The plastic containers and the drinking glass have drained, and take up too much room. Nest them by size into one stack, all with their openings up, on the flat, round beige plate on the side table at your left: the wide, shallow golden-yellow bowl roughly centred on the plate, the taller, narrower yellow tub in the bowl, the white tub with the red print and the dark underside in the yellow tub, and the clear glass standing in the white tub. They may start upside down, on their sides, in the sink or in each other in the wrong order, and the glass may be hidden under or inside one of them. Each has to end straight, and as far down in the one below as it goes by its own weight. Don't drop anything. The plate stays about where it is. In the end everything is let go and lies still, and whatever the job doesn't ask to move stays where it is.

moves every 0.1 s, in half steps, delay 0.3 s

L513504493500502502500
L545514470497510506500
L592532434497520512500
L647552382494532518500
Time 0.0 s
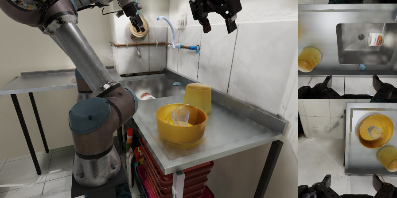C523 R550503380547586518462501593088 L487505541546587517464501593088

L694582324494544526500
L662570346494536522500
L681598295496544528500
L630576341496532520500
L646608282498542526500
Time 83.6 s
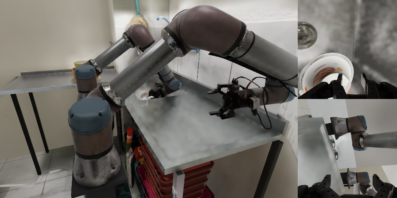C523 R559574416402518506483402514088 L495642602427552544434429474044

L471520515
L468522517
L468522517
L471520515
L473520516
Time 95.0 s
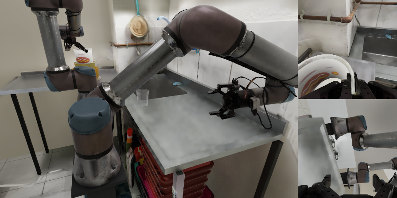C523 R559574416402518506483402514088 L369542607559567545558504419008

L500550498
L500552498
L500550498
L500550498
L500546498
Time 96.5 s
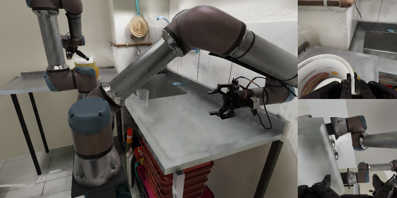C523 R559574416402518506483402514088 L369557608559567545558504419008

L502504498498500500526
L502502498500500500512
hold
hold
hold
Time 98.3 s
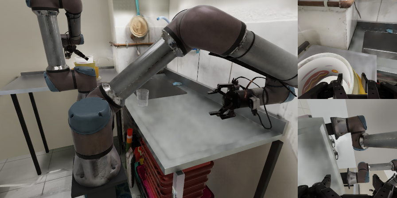C523 R559574416402518506483402514088 L367555605559567545558503419044

L470466479
L475472484
L483480488
L489488493
L494492497
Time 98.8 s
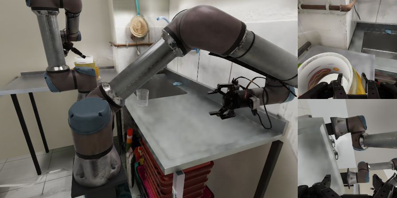C523 R559574416402518506483402514088 L363550602559567545558503419044

L496496500
hold
hold
hold
hold
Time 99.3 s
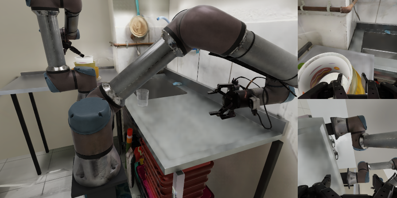C523 R559574416402518506483402514088 L361549601559567545558503419044

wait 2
L518496500498504500500
L566478498499516506500
L636456488499536512500
L708430464500556518500
L763416431504576524500
L719430433504564520500
L728428400506572523500
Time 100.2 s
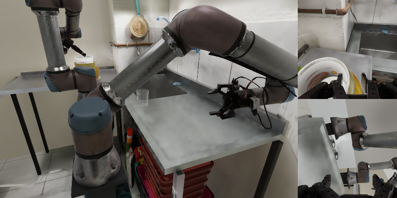C523 R559574416402518506483402514088 L371545601561569540551505414044

L718432371508576523500
L668448390506560519500
L658452371506564519500
L630462373507558517500
L602470389507550513500
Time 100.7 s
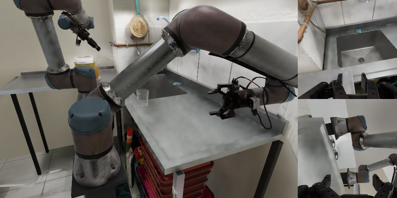C523 R559574416402518506483402514088 L407533588563575518514512402044

L569480418505536508500
L541490447503522506500
L521496470502512504500
L509500485
L503502492
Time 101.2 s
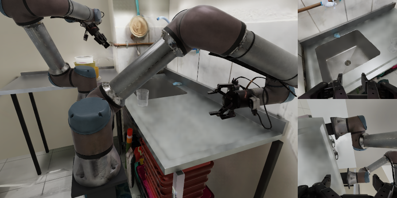C523 R559574416402518506483402514088 L423528573561579505488515402044

L501502494
L500502496
hold
hold
hold
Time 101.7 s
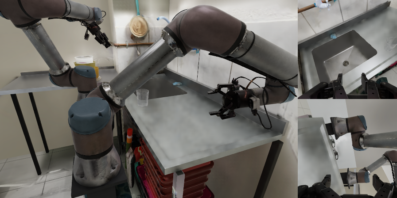C523 R559574416402518506483402514088 L424528571560580504486515402044

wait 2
L502502502
L512508499502506500500
L526516496504516504500
L545526490505528507500
L566538484509542511500
L584550475511556515500
L601560467515568517500
L616570456516580520500
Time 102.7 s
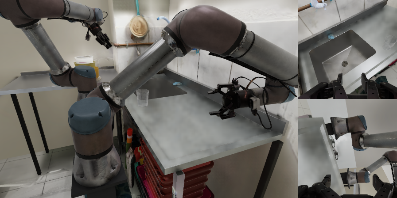C523 R559574416402518506483402514088 L428530570559581500478516404044

L627578443520590520500
L637584430522598520500
L640588416524606520500
L643590400526612518500
L641592386528618519500
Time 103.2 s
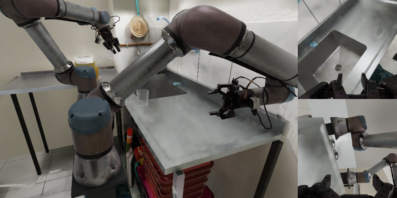C523 R559574416402518506483402514088 L444540564548587486442519421044

L638594374531624517500
L631592361533626515500
L619592352533628513500
L610588343533630511500
L597584338533628509500
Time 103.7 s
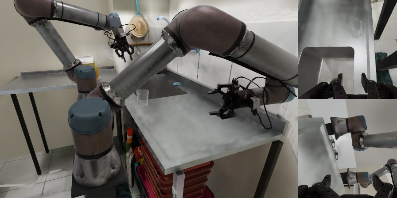C523 R559574416402518506483402514088 L465554548527593476406520472044

L585580337532626507500
L571574338532622505500
L558570340530616503500
L548562348528610500500
L537556357526602498500
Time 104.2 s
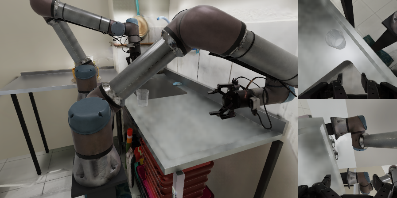C523 R559574416402518506483402514088 L481567524507598482409513539044

L528550370522592498500
L520542385520582498500
L513534401516570497500
L509528420512556499500
L505520442510540499500
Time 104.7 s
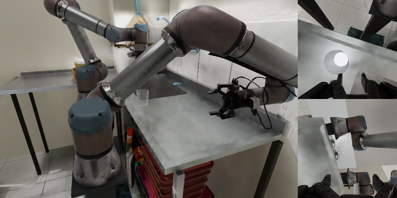C523 R559574416402518506483402514088 L487576502500600494442505581044

L503512464506526499500
L502506480504514500500
L501502490502508500500
L501502494
hold
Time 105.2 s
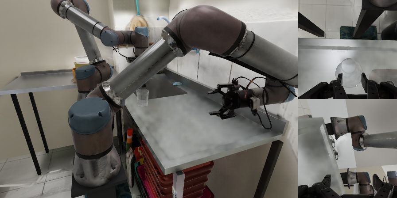C523 R559574416402518506483402514088 L488579493500600500463500593044

hold
hold
hold
hold
hold
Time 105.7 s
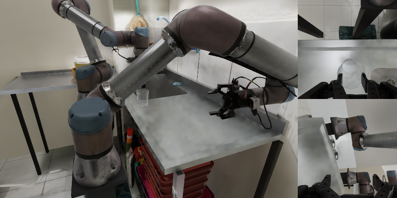C523 R559574416402518506483402514088 L488580492500600500465500594044

L502500500500498500540
L500502500500498500540
L500506500500498500540
L500508500500500500540
L500512498500500500531
L498516500500500500516
L498526498
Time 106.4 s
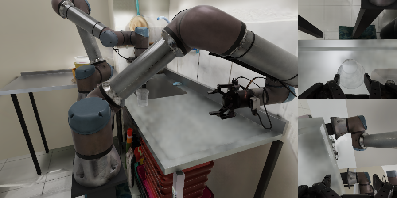C523 R559574416402518506483402514088 L488580492500600500464500593071

L498534498
L500530498
L500534500
L500536500
L498536500
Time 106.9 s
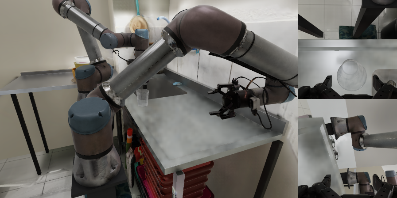C523 R559574416402518506483402514088 L488583492500600500464500593088

L498536500
L498534500
L498526500
L500520500
L500514500500500500460
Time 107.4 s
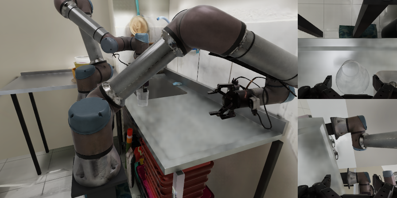C523 R559574416402518506483402514088 L488588492500600500464500593088

L500508500500500500460
L498506500500500500460
hold
L498502500500500500460
L498502500500502500460
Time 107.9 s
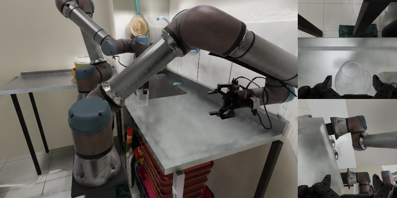C523 R559574416402518506483402514088 L488590492500600500464500593075

L498502500500502500460
hold
hold
hold
hold
L498490502
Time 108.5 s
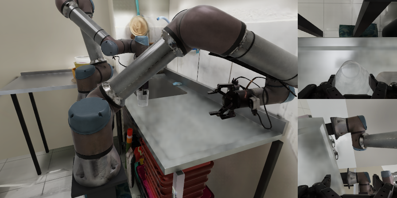C523 R559574416402518506483402514088 L488590492500600500464500593075

L498478502
L498466502
L500456500
L500452498
L500450498
L500462498
L500472498
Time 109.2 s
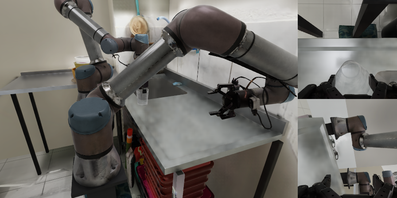C523 R559574416402518506483402514088 L488587492500600500464500593075

L502482498
L502490500
L502494500
L502496500
hold
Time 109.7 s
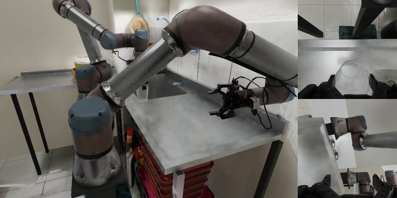C523 R559574416402518506483402514088 L488582492500600500465500593075

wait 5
L499494510500496500490
L499476538500488500490
L493450582500474500490
L480418631500460500490
L458386677500446500490
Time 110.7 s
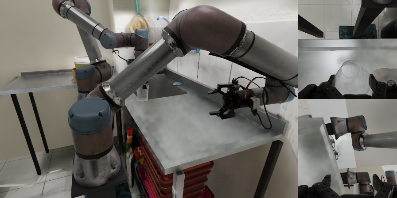C523 R559574416402518506483402514088 L488581493500600500464500593075

L425362710500434500490
L431386671500446500490
L400376676500442500490
L373370669500440502490
L343362667500436502490
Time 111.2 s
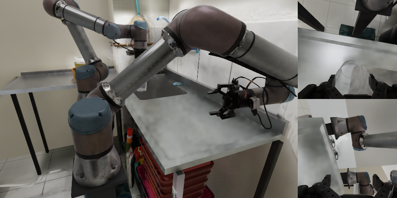C523 R559574416402518506483402514088 L483567516500600500442500582075

L369392625500450500490
L362398606500452500490
L370412581500458500490
L392430561500466500490
L422450539500476500490
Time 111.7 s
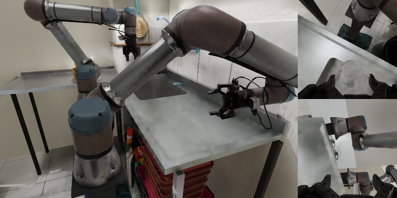C523 R559574416402518506483402514088 L465549539499600500421500561075

L452470522500486500490
L473484512500492500490
L488492505
L494496501
hold
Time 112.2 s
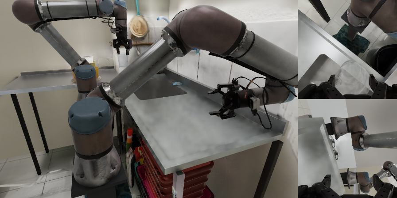C523 R559574416402518506483402514088 L452540546500600500413500550075

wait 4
L500500504
L498494518500494500490
L493486538500486500490
L486476565500476500490
L478468592500466500490
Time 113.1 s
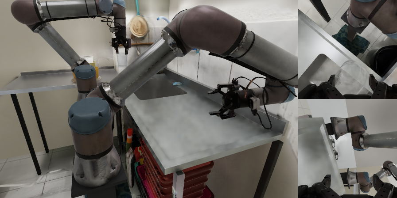C523 R559574416402518506483402514088 L451540547500600500413500549075

L463460619500456500490
L445456646500448500490
L423454670500442500490
L397454690500436500490
L366456703500430500490
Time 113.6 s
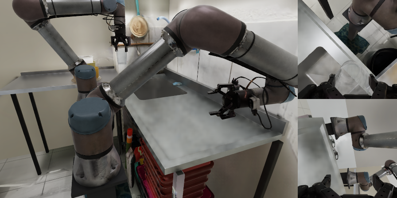C523 R559574416402518506483402514088 L448535559499600500406500534075

L333460708500428500490
L361472660500444500490
L336478656500442500490
L310482650500442500490
L274486651502436500490
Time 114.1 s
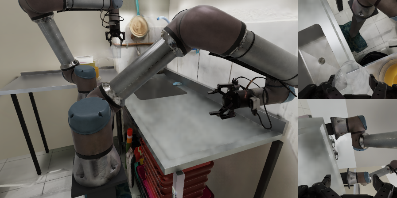C523 R559574416402518506483402514088 L430529587499600499400499500075

L313490616502450500490
L294496606502450500490
L281500591500450500490
L262504581500448500490
L257506567500450500490
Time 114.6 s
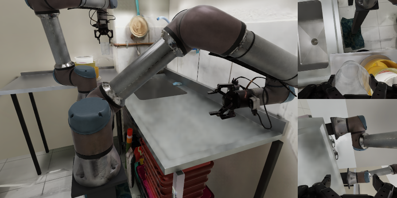C523 R559574416402518506483402514088 L402526608500600500404499471075

L273508550500454500490
L304510533500462500490
L354508519500472500490
L403506512500482500490
L443504505500490500490
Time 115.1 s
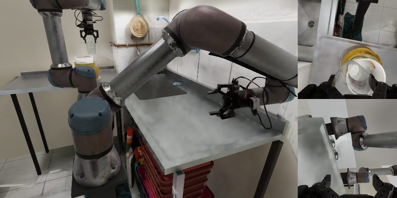C523 R559574416402518506483402514088 L369527619500600499415499448075

L472502504
L486502503
L494502501
L496502502
hold
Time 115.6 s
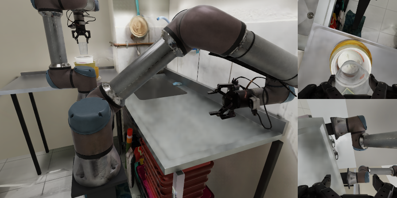C523 R559574416402518506483402514088 L357527620500600499419499441075

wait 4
L502512498
L502524498
L500536496
L500542496
L500544496
L500546496
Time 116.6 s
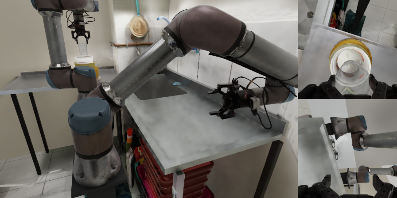C523 R559574416402518506483402514088 L357529620500600499419500441075

L500548496
L500548496
L500550496
L500550496
L500552496
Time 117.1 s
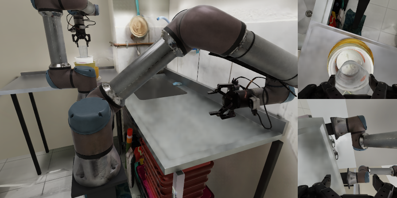C523 R559574416402518506483402514088 L357536620500600500419500441075

L500550498
L500550498
L500550498
L500550498
L500552498
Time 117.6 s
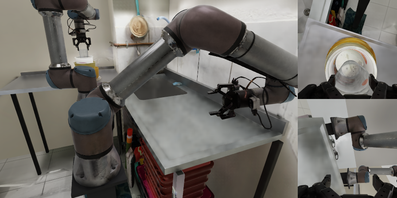C523 R559574416402518506483402514088 L357543620500600500419500441075

L500552496
L500552496
L500552496
L500550498
L500550498
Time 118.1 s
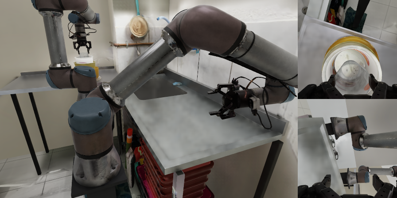C523 R559574416402518506483402514088 L357550620500600500419500441075

L500550498
L500550498
L500546496
L500538496
L500530496
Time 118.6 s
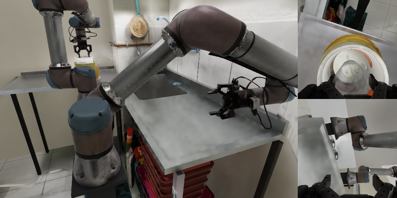C523 R559574416402518506483402514088 L357557620500600500419500441075

L500524498
L500518498
L500512498
L500508498
L500506496500500500514
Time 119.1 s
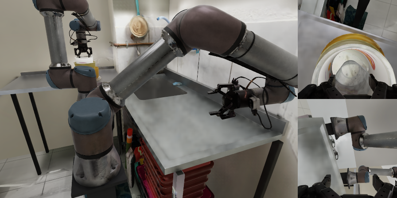C523 R559574416402518506483402514088 L357562620500600500419500441075

L500504496500500500508
L500504496500500500508
L500502498500500500508
L500500500500500500507
hold
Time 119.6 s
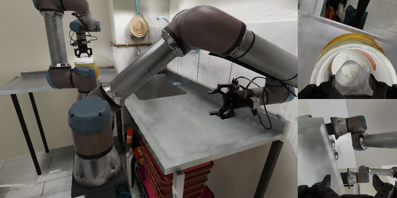C523 R559574416402518506483402514088 L357563620500600500419500441075

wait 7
L500488500
L500476500
L500464498
L500460498
L500456498
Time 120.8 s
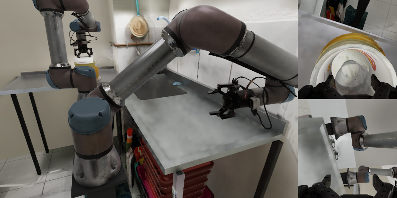C523 R559574416402518506483402514088 L357562620500600499419500441082

L500456500
L500454500
L500452500
L500450500
L500450500
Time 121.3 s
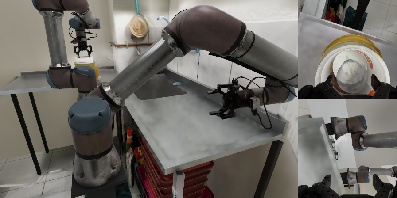C523 R559574416402518506483402514088 L357556620500600500419500441082

L500450500
L500454500
L500454500
L500454498
L500454498
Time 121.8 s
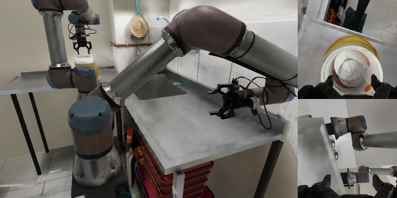C523 R559574416402518506483402514088 L357549620500600500419500441082

L500456498
L500468500
L500478500
L500488500
L500494500
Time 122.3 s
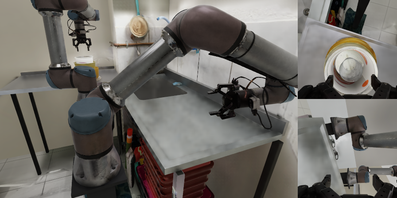C523 R559574416402518506483402514088 L357542620500600500419500441082

hold
hold
hold
hold
hold
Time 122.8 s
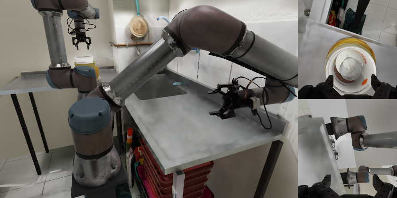C523 R559574416402518506483402514088 L357540620500600500419500441082

hold
hold
hold
hold
hold
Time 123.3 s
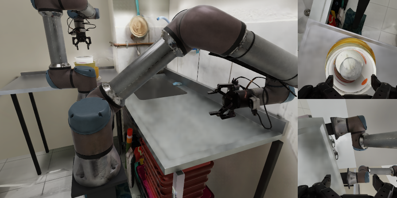C523 R559574416402518506483402514088 L357540620500600500419500441082

hold
hold
hold
hold
hold
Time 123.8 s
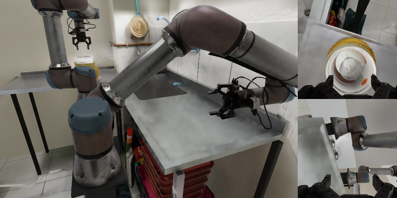C523 R559574416402518506483402514088 L357540620500600500419500441082

done
